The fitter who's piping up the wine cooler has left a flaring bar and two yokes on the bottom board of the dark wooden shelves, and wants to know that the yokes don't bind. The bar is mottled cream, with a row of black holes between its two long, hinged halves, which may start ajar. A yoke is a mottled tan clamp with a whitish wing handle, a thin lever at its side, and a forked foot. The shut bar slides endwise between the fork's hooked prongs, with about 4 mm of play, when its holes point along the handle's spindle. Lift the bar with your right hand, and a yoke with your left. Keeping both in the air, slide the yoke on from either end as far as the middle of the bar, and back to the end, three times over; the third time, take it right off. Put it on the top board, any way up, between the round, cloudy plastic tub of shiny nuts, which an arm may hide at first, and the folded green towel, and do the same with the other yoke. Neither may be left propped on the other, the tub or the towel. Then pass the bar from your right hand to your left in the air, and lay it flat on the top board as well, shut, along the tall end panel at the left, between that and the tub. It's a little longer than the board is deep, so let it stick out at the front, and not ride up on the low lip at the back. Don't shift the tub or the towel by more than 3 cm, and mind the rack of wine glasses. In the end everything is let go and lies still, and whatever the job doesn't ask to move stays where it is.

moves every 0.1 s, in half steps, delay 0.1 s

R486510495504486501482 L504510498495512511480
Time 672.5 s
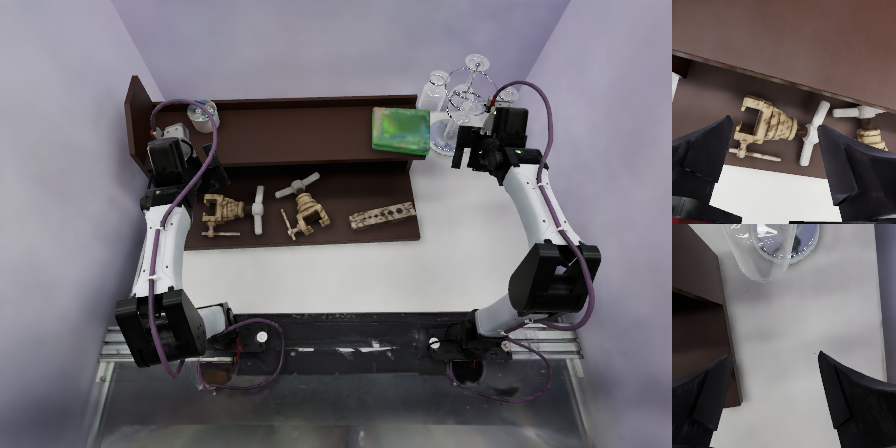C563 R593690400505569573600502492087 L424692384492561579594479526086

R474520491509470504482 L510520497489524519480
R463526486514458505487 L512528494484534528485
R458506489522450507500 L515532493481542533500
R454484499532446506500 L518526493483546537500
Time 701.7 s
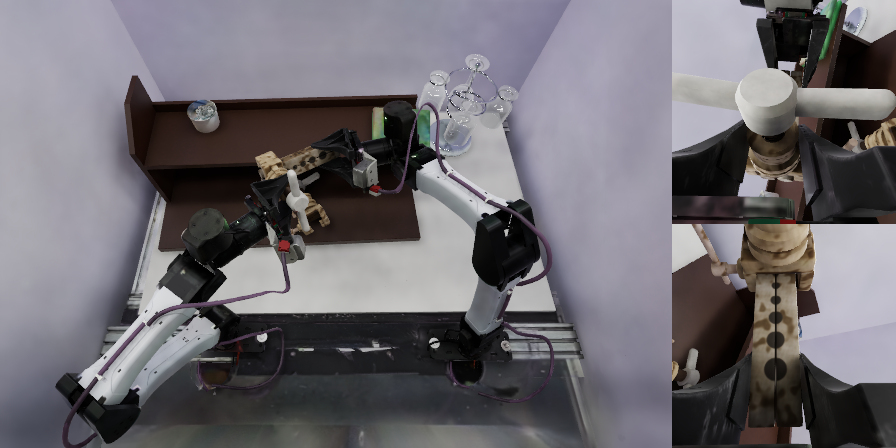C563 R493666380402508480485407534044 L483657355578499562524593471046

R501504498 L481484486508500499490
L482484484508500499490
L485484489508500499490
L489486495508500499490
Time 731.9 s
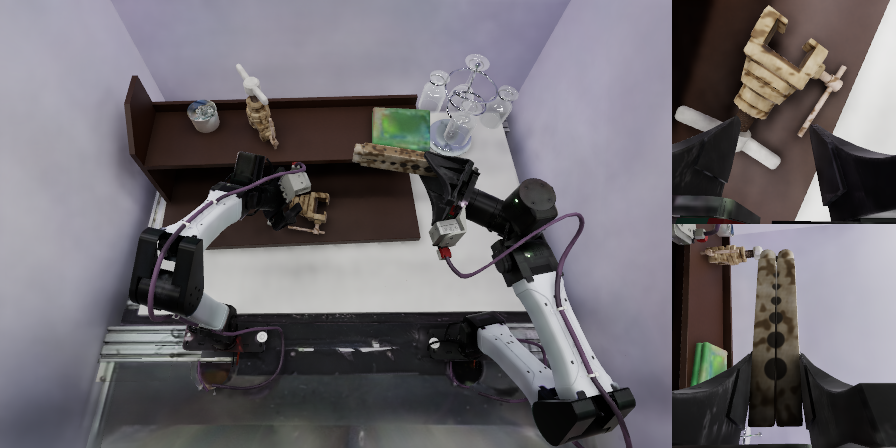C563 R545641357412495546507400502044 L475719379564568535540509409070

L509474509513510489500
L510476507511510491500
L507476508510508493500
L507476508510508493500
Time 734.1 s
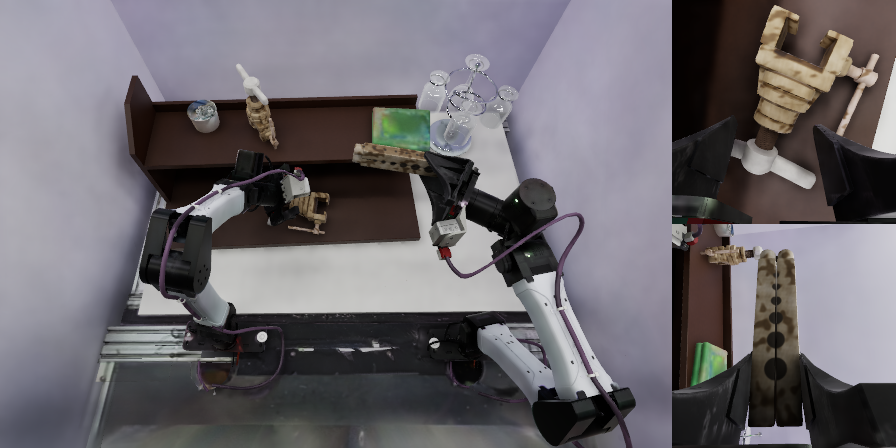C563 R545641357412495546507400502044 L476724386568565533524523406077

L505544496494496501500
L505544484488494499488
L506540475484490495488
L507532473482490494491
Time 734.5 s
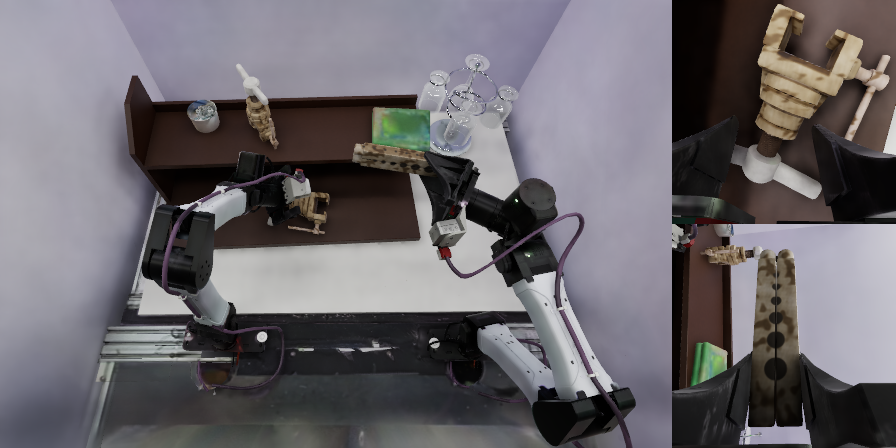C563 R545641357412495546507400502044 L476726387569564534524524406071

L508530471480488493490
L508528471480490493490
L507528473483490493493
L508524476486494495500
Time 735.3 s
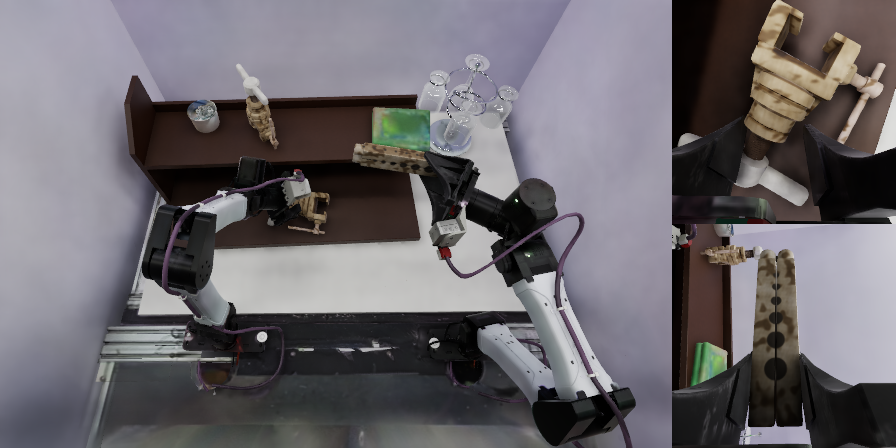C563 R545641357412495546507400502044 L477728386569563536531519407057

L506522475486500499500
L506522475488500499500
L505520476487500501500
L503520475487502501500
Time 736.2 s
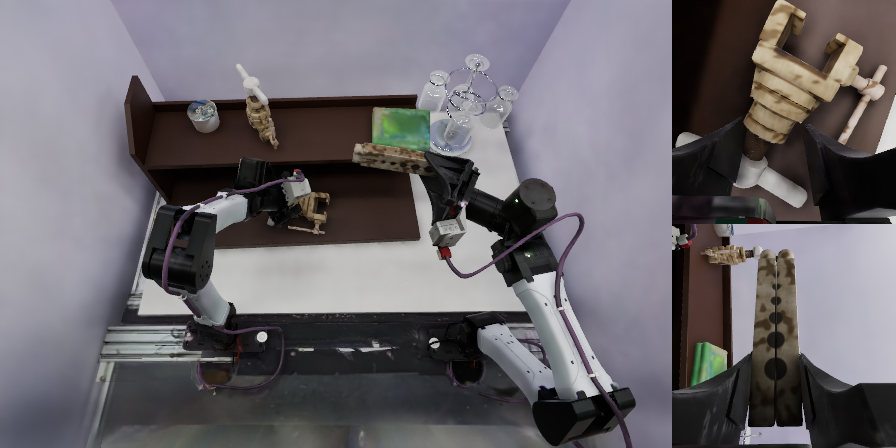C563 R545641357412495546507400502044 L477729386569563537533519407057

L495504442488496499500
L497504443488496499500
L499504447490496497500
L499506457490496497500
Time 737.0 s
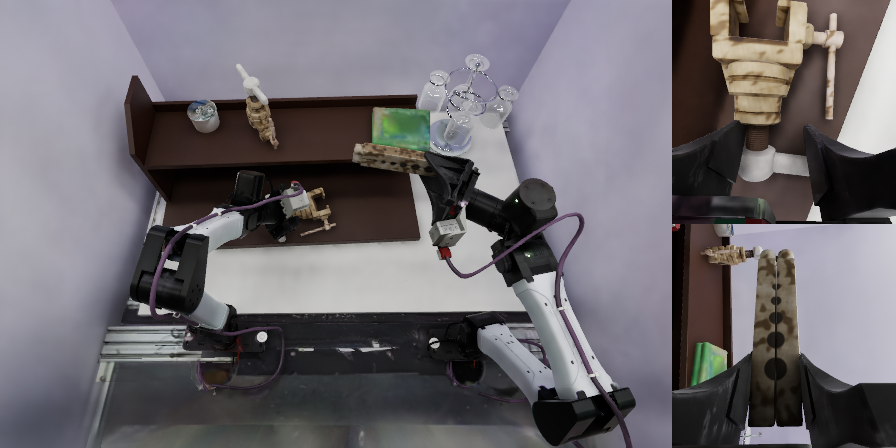C563 R545641357412495546507400502044 L476729376567564539537516409057

L507510508491502499500
L509510514491502499500
L511512518490502497500
L515508521494504495500
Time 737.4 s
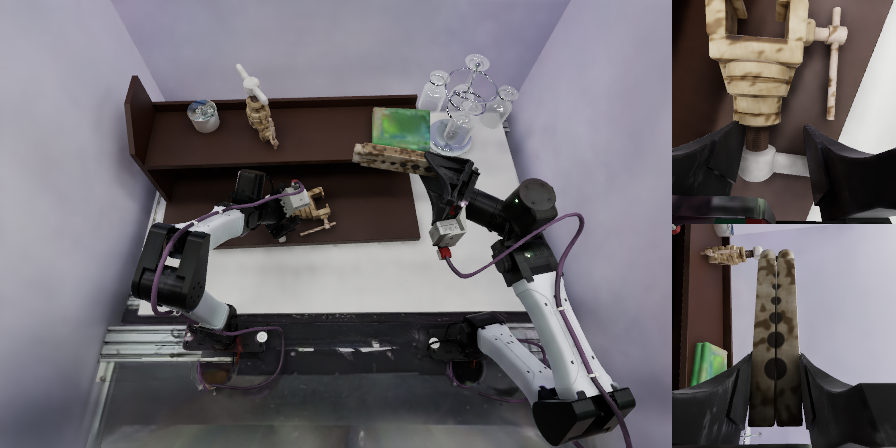C563 R545641357412495546507400502044 L476730377566565538538514409057

L516506522496506495505
L520506524498508493505
L520508527498508493505
L520506524499508494500
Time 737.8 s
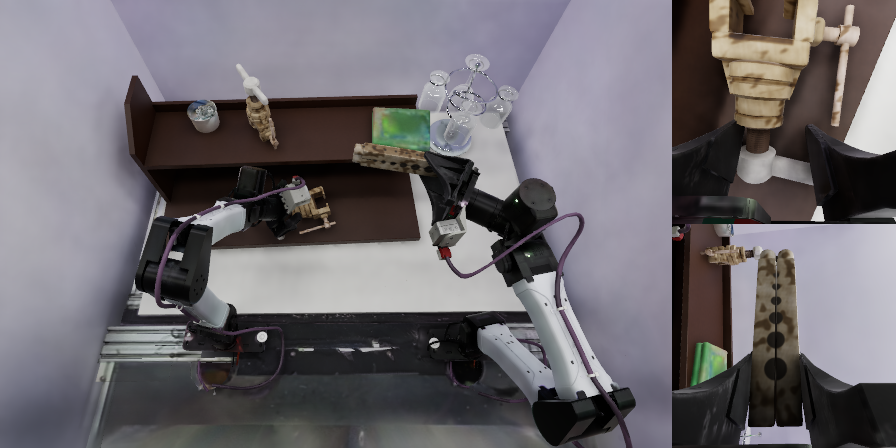C563 R545641357412495546507400502044 L476731379565566536539511409062

L518502516499508494500
L514492515504506495500
L510486517506506495500
L510486517506506495500
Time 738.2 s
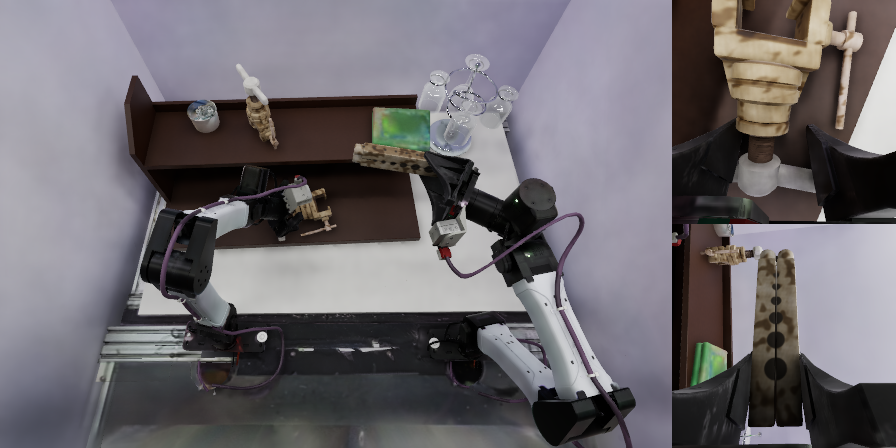C563 R545641357412495546507400502044 L477733379566567533538508408063

L510486517506506495500
L510486517506506495500
L509486514506504495500
L508486513506504495500
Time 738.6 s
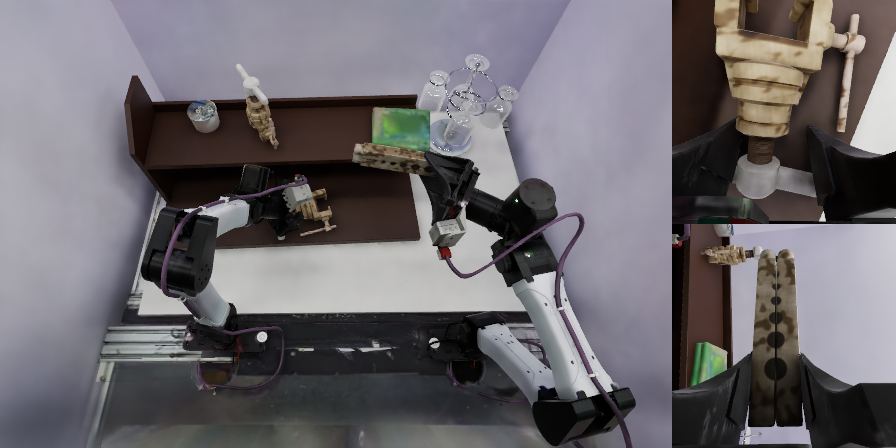C563 R545641357412495546507400502044 L477733379566567533538508408063

L507486510506504495500
L505488511507504498500
L503488510507502498500
L500490510506500499500
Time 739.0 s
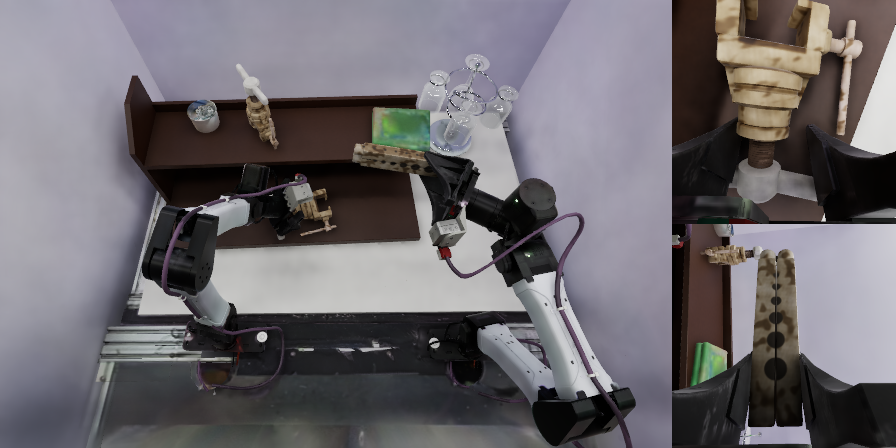C563 R545641357412495546507400502044 L478732380568566532536507407063

L499492509
L496494509
L494496508
L494496508
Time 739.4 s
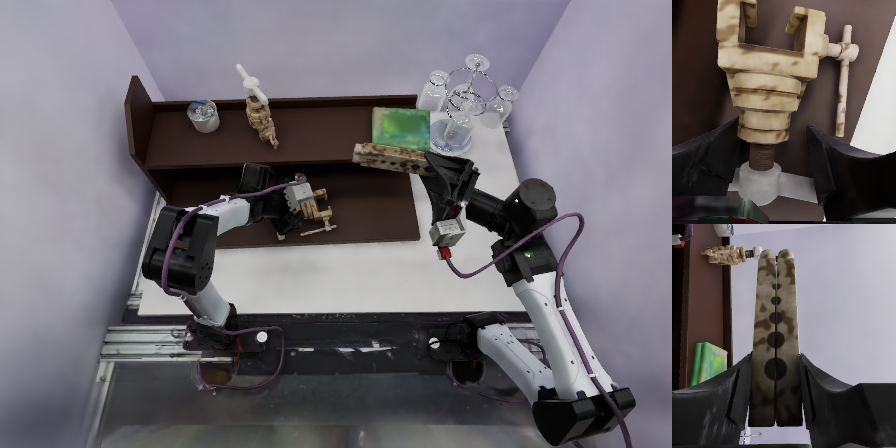C563 R545641357412495546507400502044 L479732380570565531535507407063

L494498508
L494498508
L497496510505504504494
L501496516508510503494
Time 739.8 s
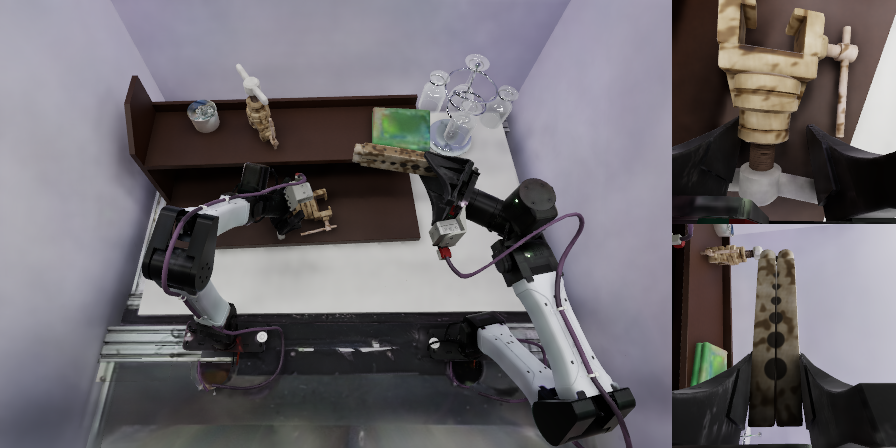C563 R545641357412495546507400502044 L479732380570564532535508407062

L501496516508510503500
L498506503502508504500
L495518494495504504500
L493520490492500504500
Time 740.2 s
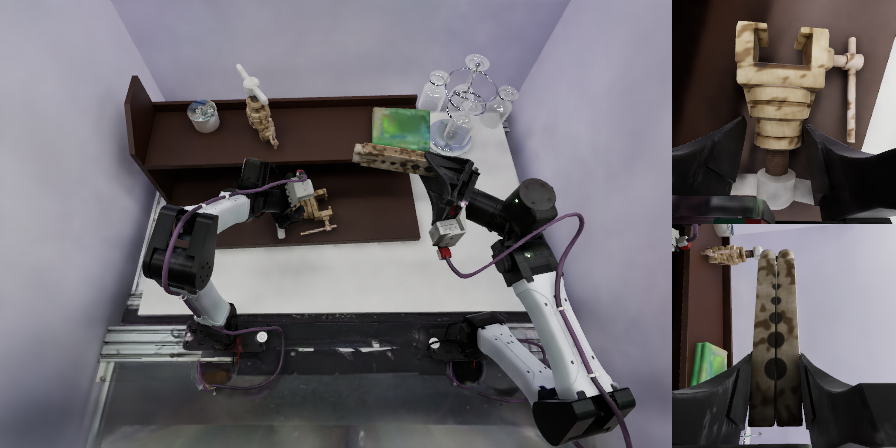C563 R545641357412495546507400502044 L480729383571562533531514406058

L494520491492500504500
L494518491492500504500
L493516492495498504500
L495510494
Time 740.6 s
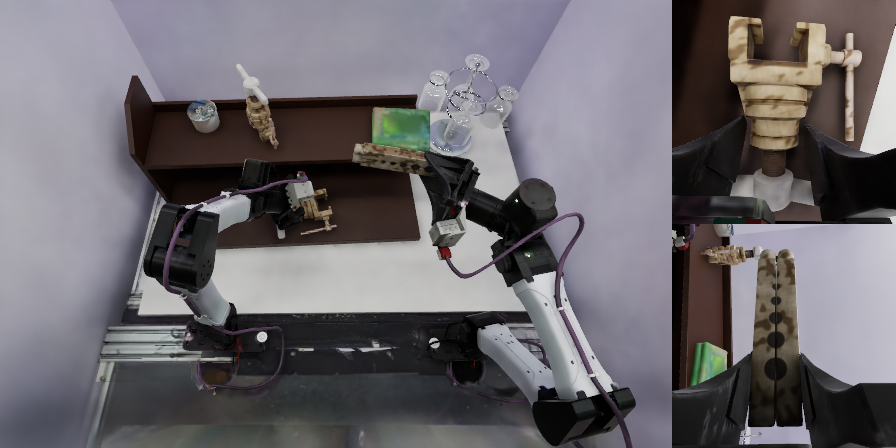C563 R545641357412495546507400502044 L480730383571563531530512405058

L497504498
L497504498
L496504499
L496504499
L496504499
L496504499
L497504498
L497504498
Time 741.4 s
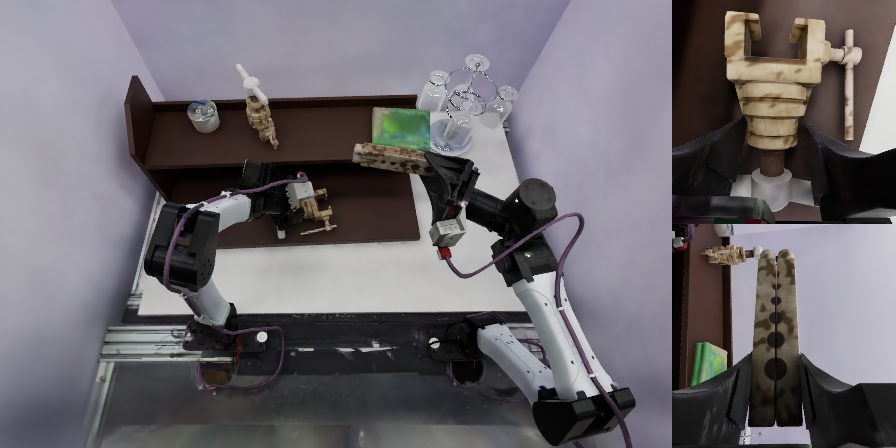C563 R545641357412495546507400502044 L480731382571564530530512405058

L497502498
hold
hold
hold
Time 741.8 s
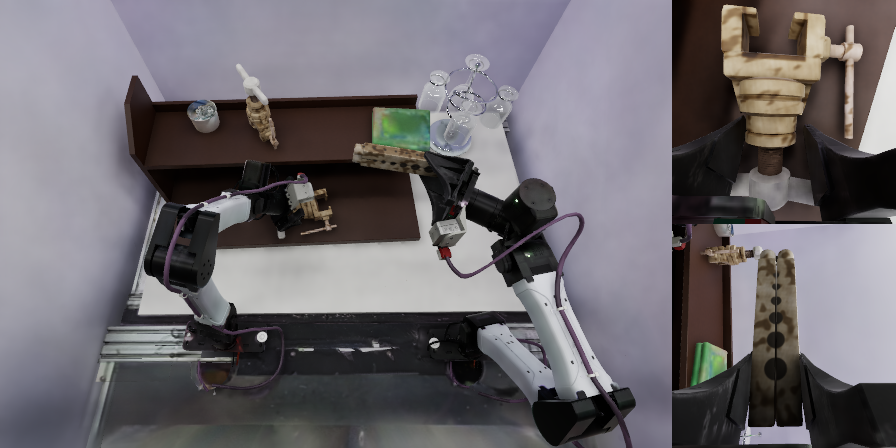C563 R545641357412495546507400502044 L480731382570564530530512405058

L502498501500500500460
L502496501501500498460
L503496500498502499460
L501498498498502499460
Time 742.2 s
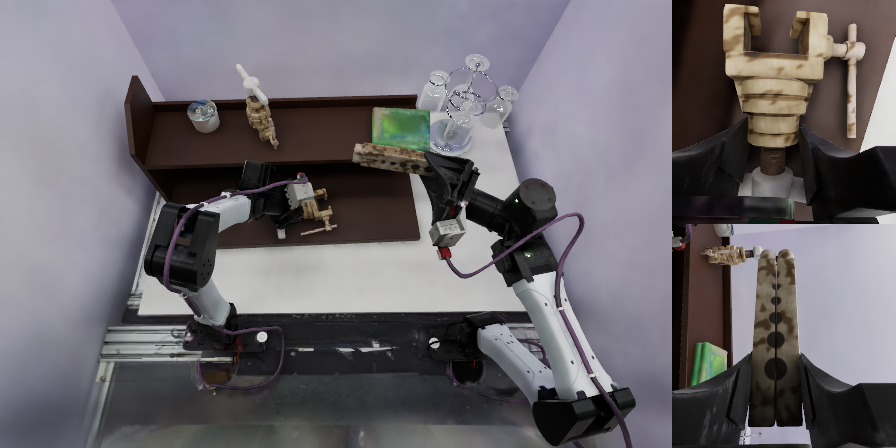C563 R545641357412495546507400502044 L479731382570565531531512406046

L504498498498502499460
L504498498498502499460
L504498498
hold
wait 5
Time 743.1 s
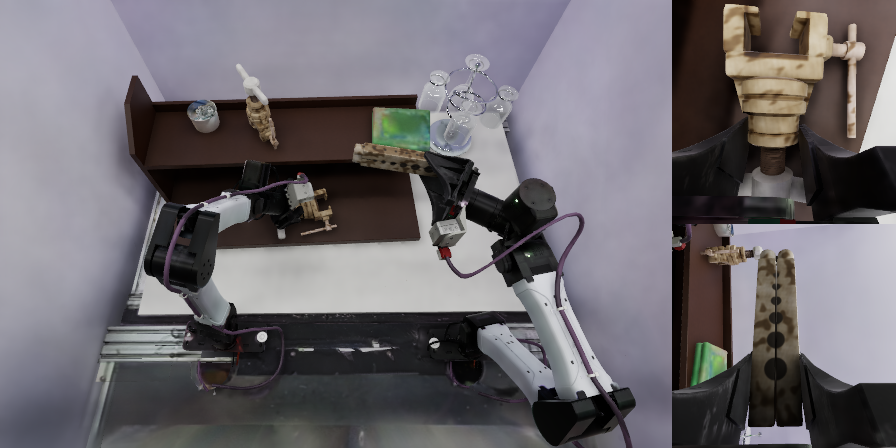C563 R545641357412495546507400502044 L479731382570565531531512406046

hold
L502482497
L502468494
L503440485
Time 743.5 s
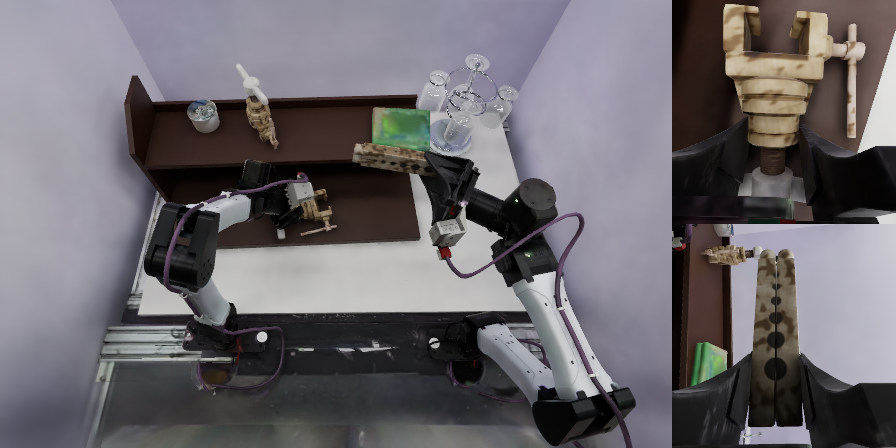C563 R545641357412495546507400502044 L479731382569565530531511405046

L504412478501500496490
L505406484506500495490
L514382495505496484490
L523360512507492473490
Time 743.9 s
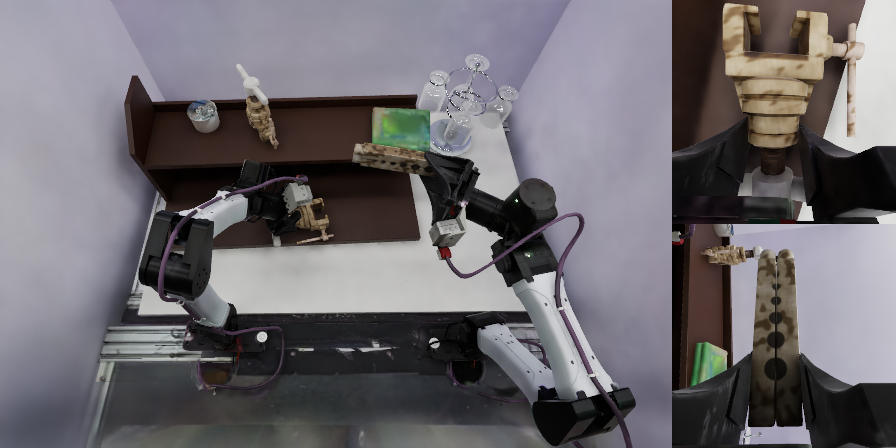C563 R545641357412495546507400502044 L477730373567571521531499405046

L528362526511492471490
L533358519506490462490
L534358508496488455490
L533358499486486448490
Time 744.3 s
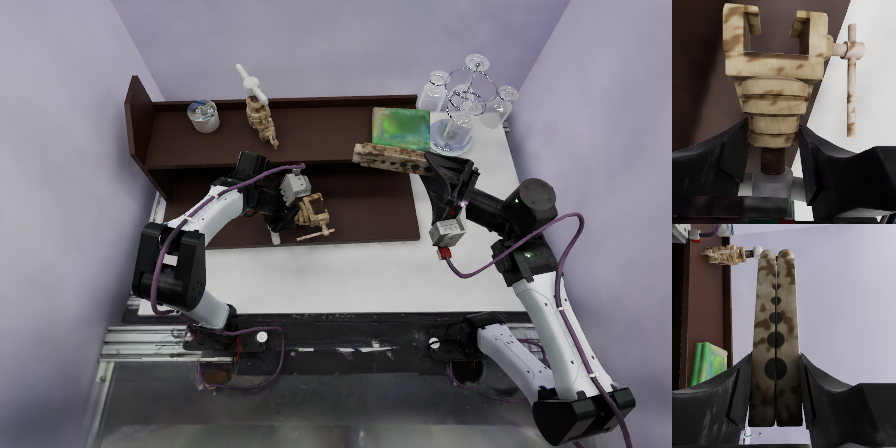C563 R545641357412495546507400502044 L477720371568571520537491408046

L532354496483484445490
L534350498482484443490
L535348496484484441490
L535350496482484440490
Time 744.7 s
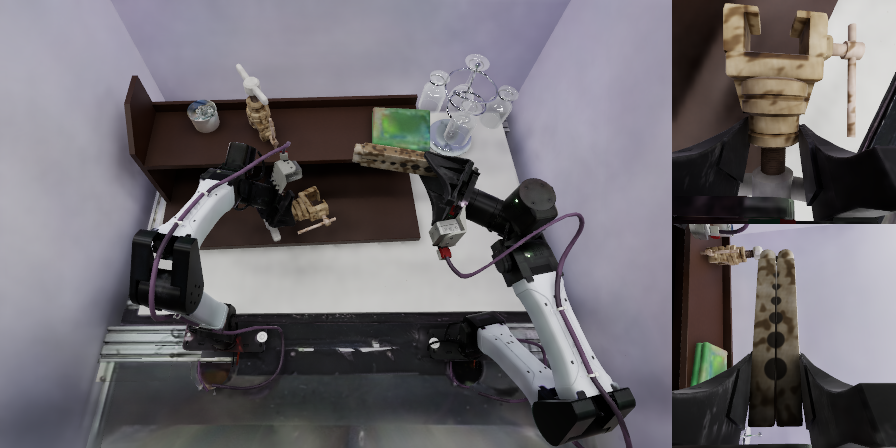C563 R545641357412495546507400502044 L477711368574565518547469417046

L534352495483484438490
L531354495483484438490
L530354497483484438490
L528354498483486438490
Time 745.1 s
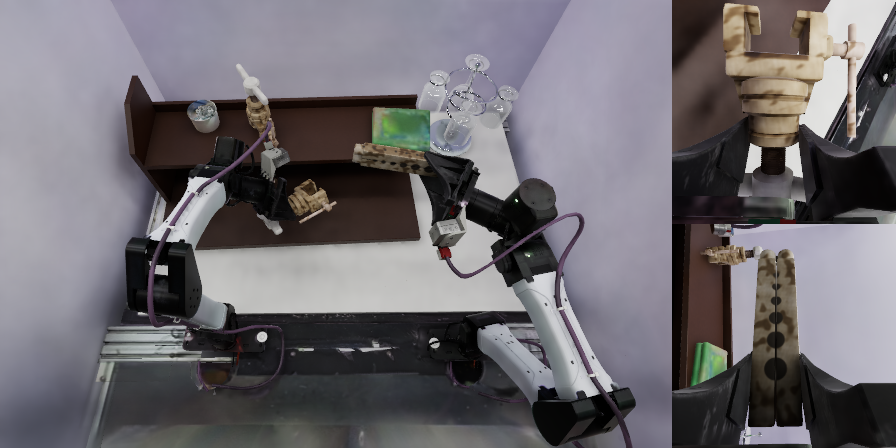C563 R545641357412495546507400502044 L478702367580556519553447434046

L527354500485486439490
R500530493500514500490 L527354500488488439490
R502558484500528500490 L528356503489488440490
R503560485499530502490 L526370504502494447490
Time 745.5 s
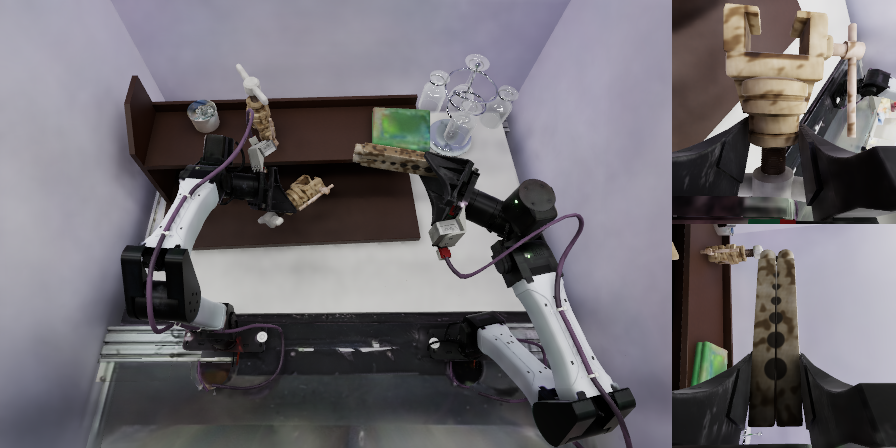C563 R545642357413495548507400502044 L478694366585548522553427456046

R509566484500538500490 L527376500501496448490
R520564497500550500490 L525384496498498449490
R527554507502550501490 L520396493501500454490
R528562503500552500490 L521396491500500453490
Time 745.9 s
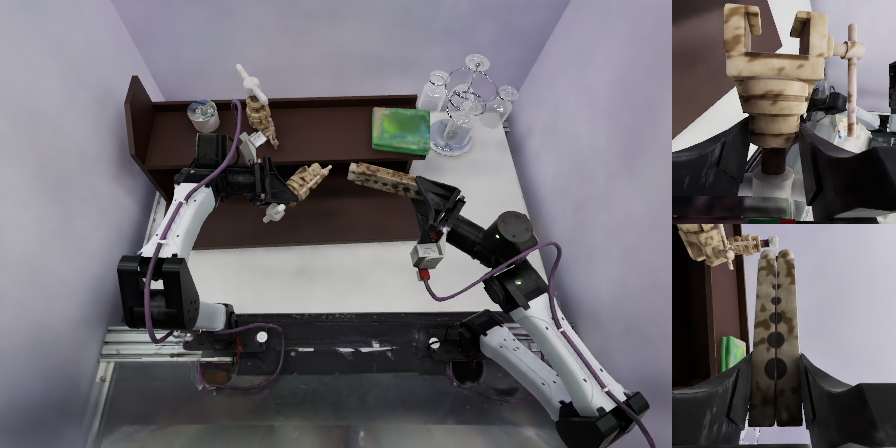C563 R542654351418497557507400504044 L480686367588539527546415472046

R534558505504558501490 L524390490501500451490
R539540508508554503490 L523396489506504458490
R534510508509540504490 L527388487506504455490
R537472517513530509490 L533382485504504454490
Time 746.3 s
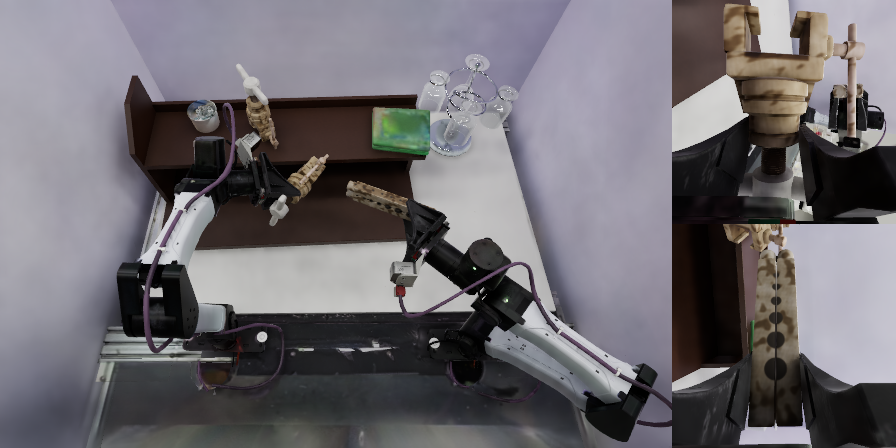C563 R541669348428505569501400508044 L482683367590531531536407491046

R539450518516526512490 L544380477499502450490
R523450509515514513490 L552374473498504449490
R515452503516508512490 L564370467501506448490
R510454500515504513490 L562372466505504452490
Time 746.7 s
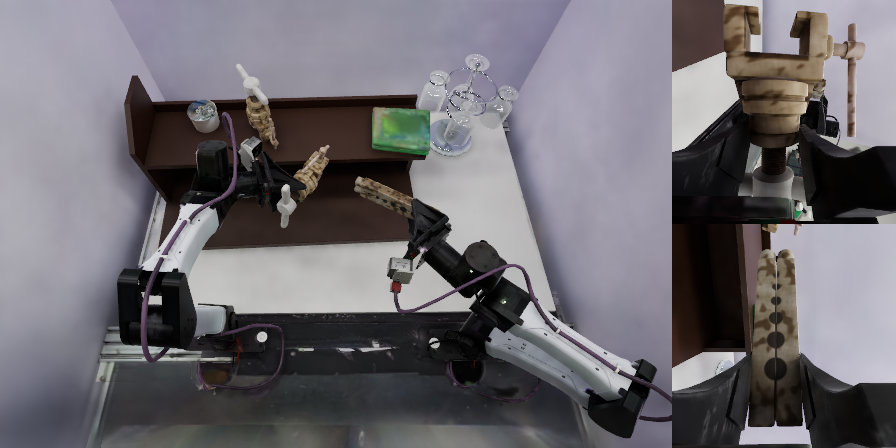C563 R544670350435505576501400507044 L487678366592521532519402512046

R507456500513504512490 L553378472513502458490
R506464499510502510490 L541390478524498468490
R503474500507502508490 L532400486533494475490
R500480500506500505490 L525410489539490481490
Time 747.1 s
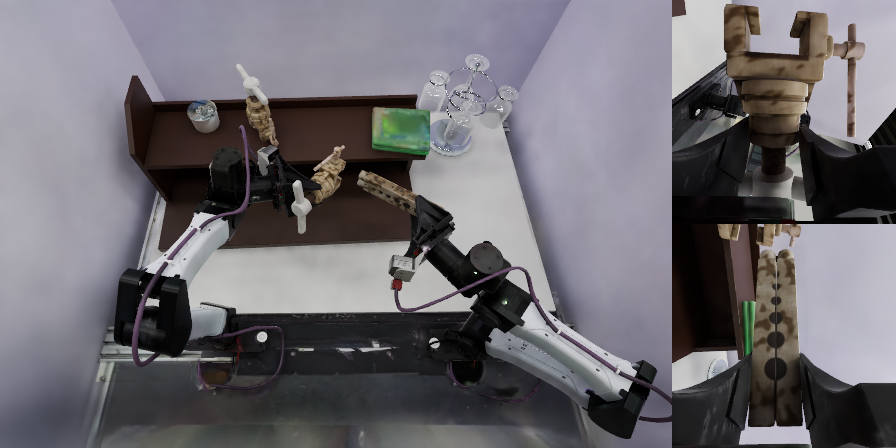C563 R546667350437500577504400503044 L496673361596513526506404527046

R498480499505498506490 L521416488542490483490
R498480499505498506490 L517418490545490483490
R498482499505498506490 L513418492545490483490
R497482498505498506490 L514418495545490483490
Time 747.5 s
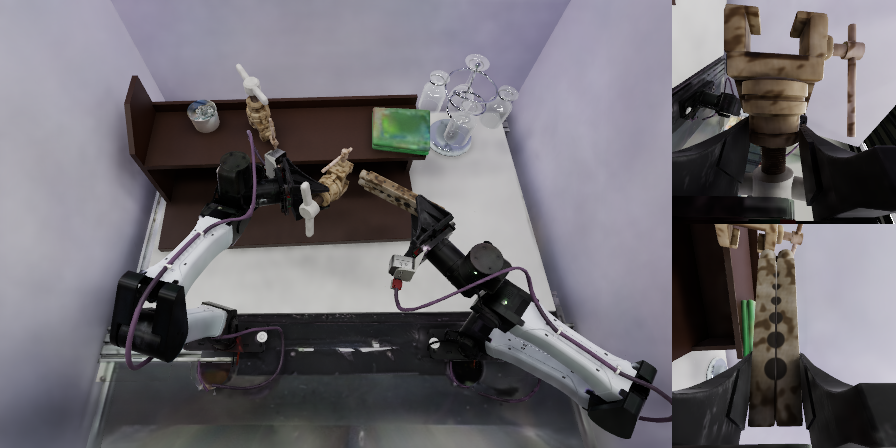C563 R546666351437500578504400503044 L500672359596513526505405529046

R497482498504498505490 L512416494546490481490
R498482499504498505490 L511414495546490481490
R498484499504498505490 L505412496549492481490
R500484500504500505490 L501410498549492481490
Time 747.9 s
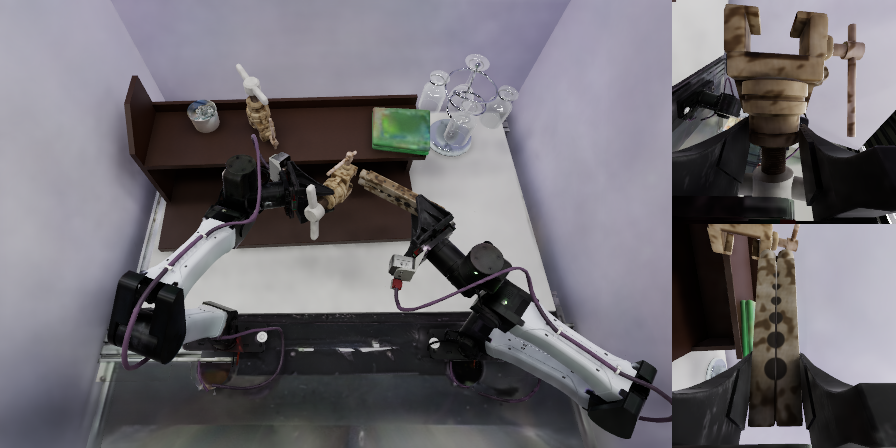C563 R546666351437500578504400503044 L503673358595514526506405531046

R498484499504500505490 L497408500549492481490
R498484499504500505490 L497408500549492481490
R500484500504500505490 L497408500549492481490
R500484500504500505490 L497408500549494481490
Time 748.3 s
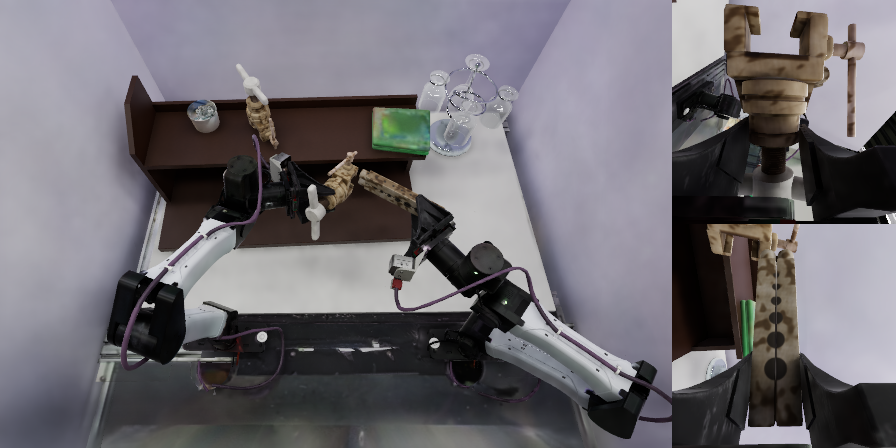C563 R546666351437500578504400503044 L503673358595514527505405531046

R500484500504500505490 L497412498549494481490
R500484500504500505490 L500422500545496483490
R502484501504500505490 L500436503541498485490
R501486498504500505490 L501452506534498488490
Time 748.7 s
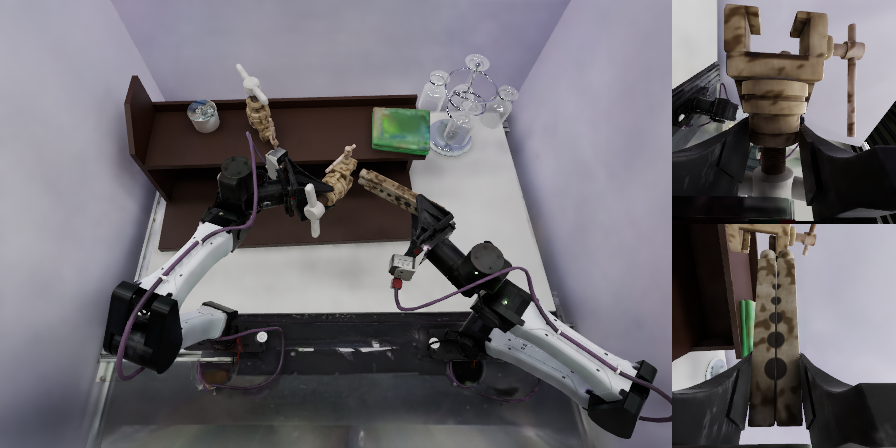C563 R546666351437499578504400502044 L502667357595509530502403523046

R501488498 L501462508527498490490
R500490497 L500468507523498492490
R503488500 L500474507519498494490
R503490500 L501480506516498495490
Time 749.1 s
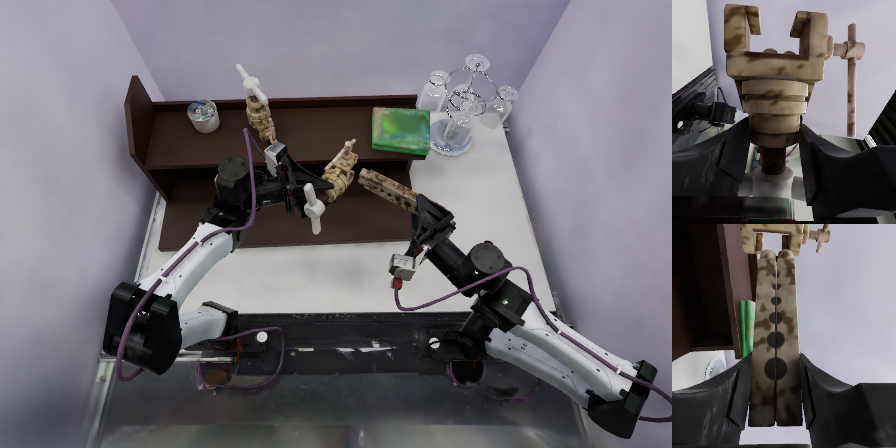C563 R546665351437499578504400502044 L503664357595504531499401516046

R501490498 L501484506512498497490
R498490499 L501488506510500497490
R500490500 L499496504
R502490501 L501500506
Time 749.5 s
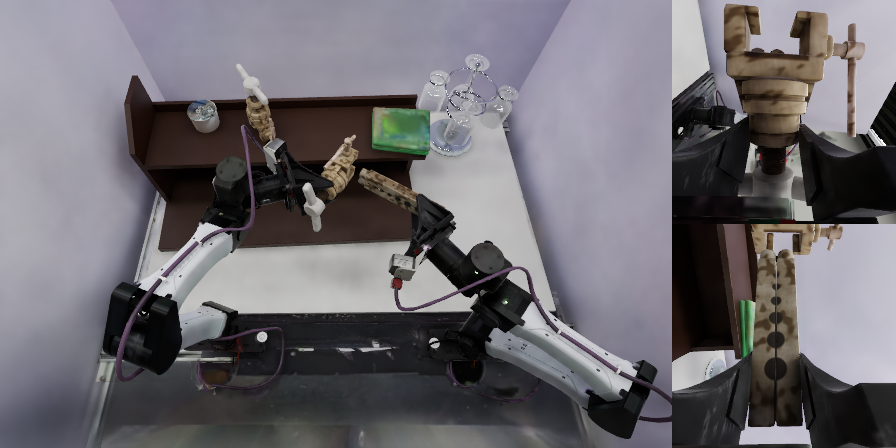C563 R546665351437499578504400502044 L503662357595500531497401510046

R500490500
R498490499
R498490499
R503490500
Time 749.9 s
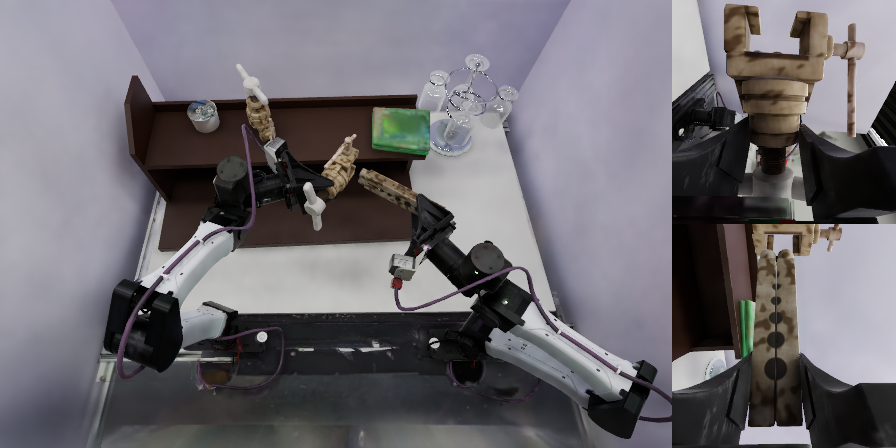C563 R546665351437499578504400502044 L503662358595500531497401510046

R500490500
R500490500 L505502494500498500490
R498490499 L510506490501494498490
R500490500 L511510488502492497490
R502490501 L511514485502492497490
R500490500 L504514488502492497490
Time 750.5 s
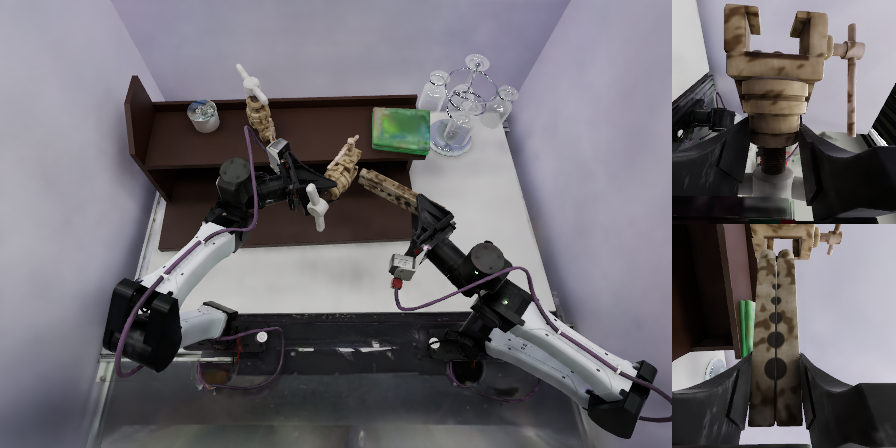C563 R546665351437499578504400502044 L505663357595500531497401510046

R500490500 L503508490502492497490
R500488497 L504500488505492496490
R503488500 L505498486505494496490
R502488501 L502496484505494496490
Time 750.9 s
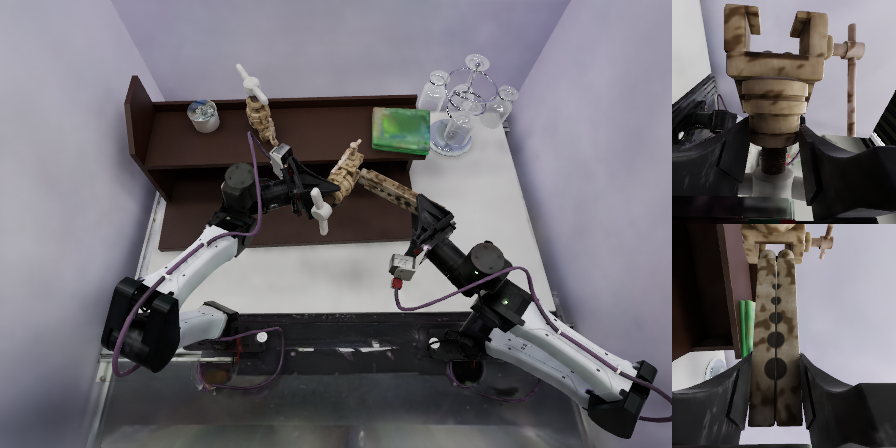C563 R546665351437499578504400502044 L506665357594500533497401511046

R502488501 L497496488505496496490
R498488499 L494496491505494496490
R498488499 L493498492505496496490
R501488498 L493498492504496498490
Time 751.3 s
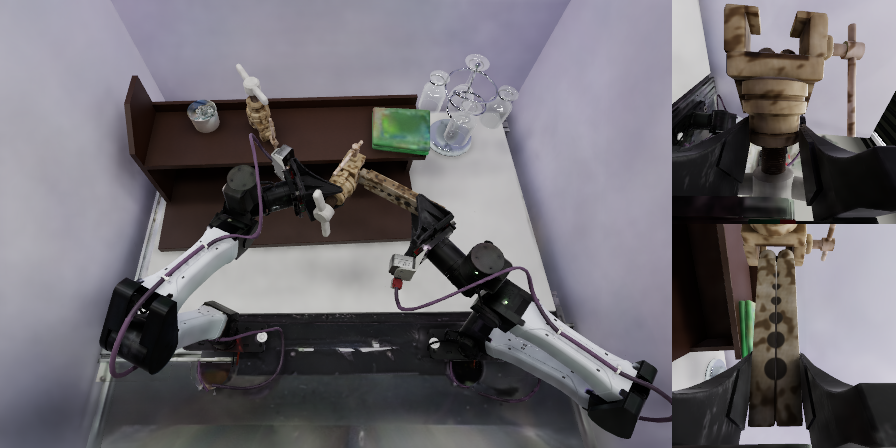C563 R546665351437499578504400502044 L507665356594500533496401510046

R502488501 L496496492
R500488500 L498494493
R500490500 L500496497
R500490500
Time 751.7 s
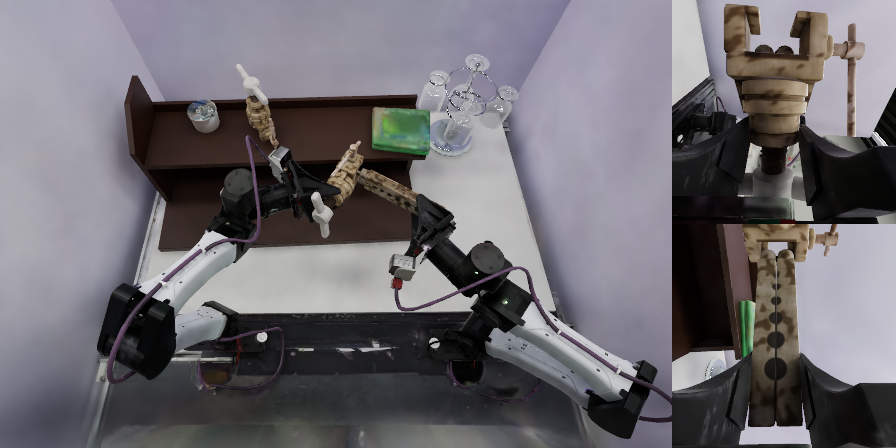C563 R546665351437499578504400502044 L506664355594498535495400508046

R500488500 L502504501
R500488500 L500506503
R500488500 L500504503
R502488501 L500504503
R500488500 L506506499
R500490500 L509506494
R501488498 L513508492498500499490
R500488500 L514508491
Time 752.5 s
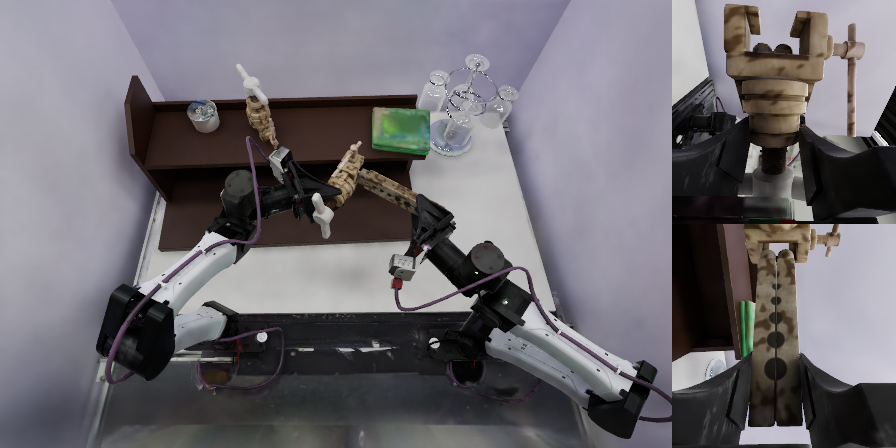C563 R546665351437499578504400502044 L507664354594498535495400508046

R500488500 L511504491
R500490500 L510498490
R501488498 L506498492
R501488498 L507496490
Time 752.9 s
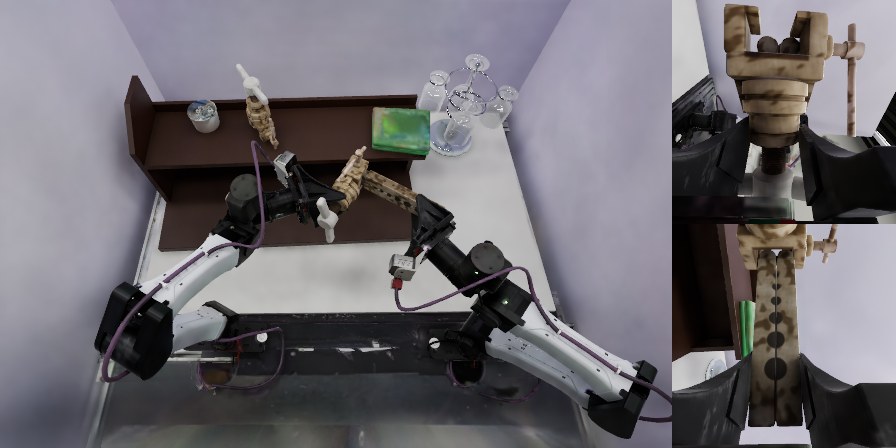C563 R546666351437499578504400502044 L509665352594499534495400509046

R500488500 L508496489
R503488500 L507496490
R503488500 L508496489
R502488501 L510496490
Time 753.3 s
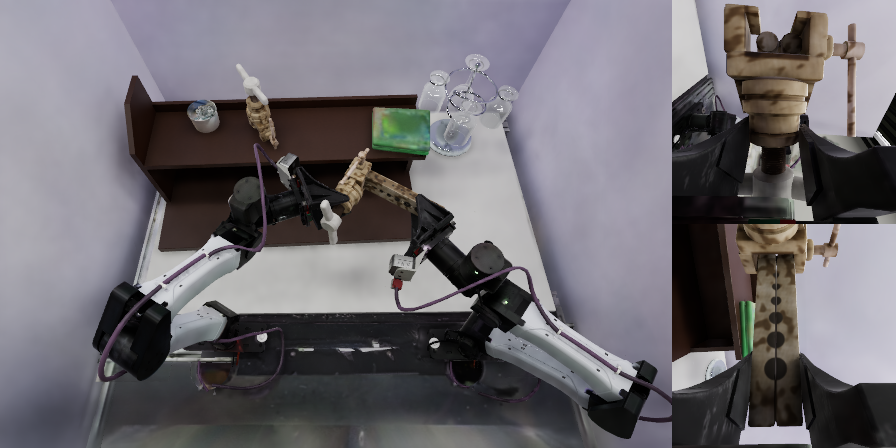C563 R546666351437499578504400502044 L511666351594498535495400509046

R502488501 L507496490
R500488500 L511498491501506498490
R501488498 L513498492500510500490
R501488498 L515498493500514500490
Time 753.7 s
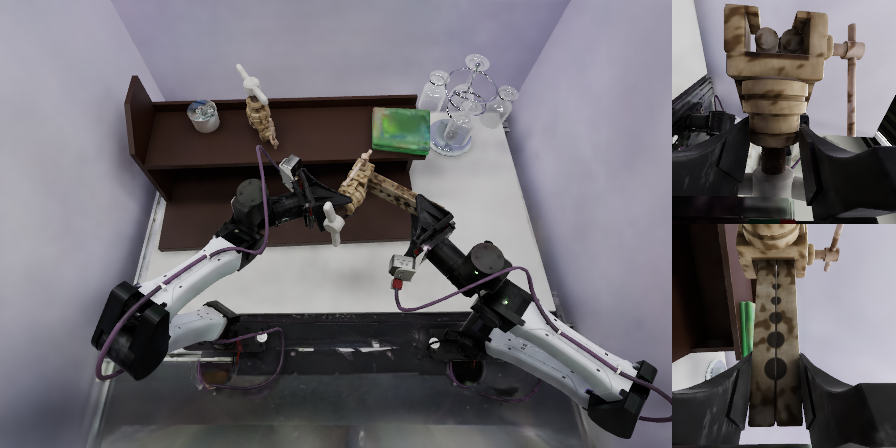C563 R545666350437499577504400503044 L512665350594498535495401509046

R502488501 L515498493501514498490
R502488501 L514498495500512500490
R501486498505500504490 L511494495500510500490
R500486500505500504490 L508494496500508500490
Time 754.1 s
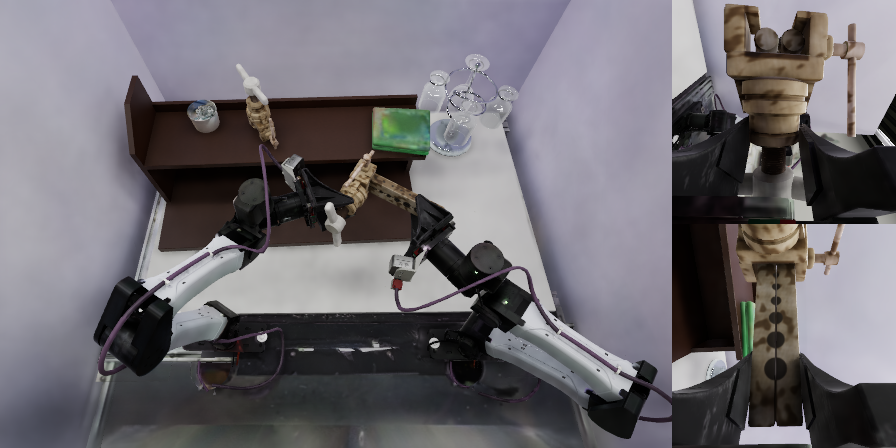C563 R545666350437500577504400503044 L513666350594498533495400508046

R500486500505500504490 L508494496500508500490
R500486500504500505490 L508494496500508500490
R500486500504500505490 L508494496500508500490
R501484498505500506490 L505492496
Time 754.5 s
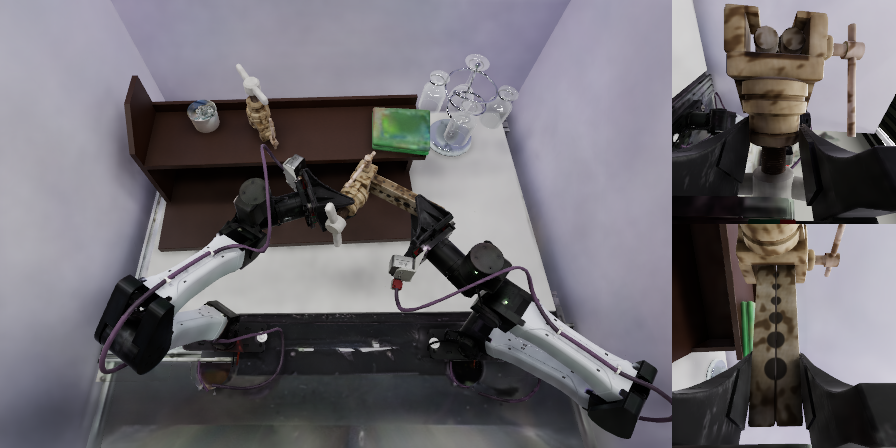C563 R545666350437500577504400503044 L514666350595498531495400508046

R501484498505500506490 L502492497
R501484498505500506490 L501492498
R500484500505500506490 L499492502
R500486500504500505490 L499494504
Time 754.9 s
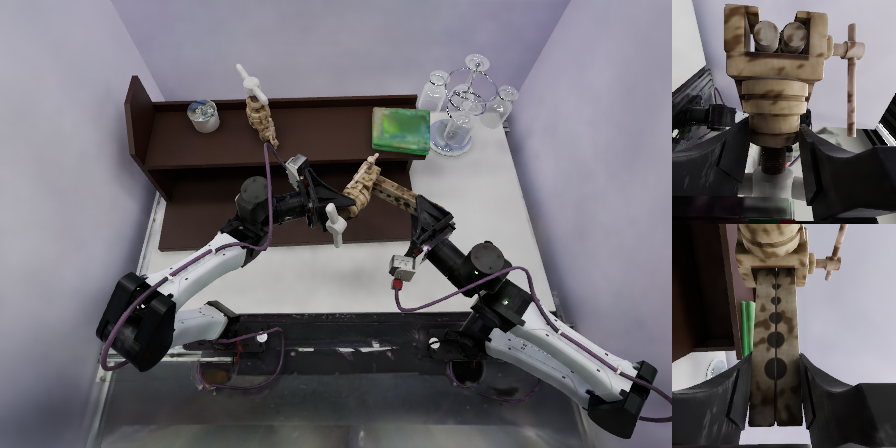C563 R546666350437500577504400503044 L514666349596498528495400508046

R500486500505500504490 L499496504
R500488500 L499498504
R500488500 L498500503
R500488500
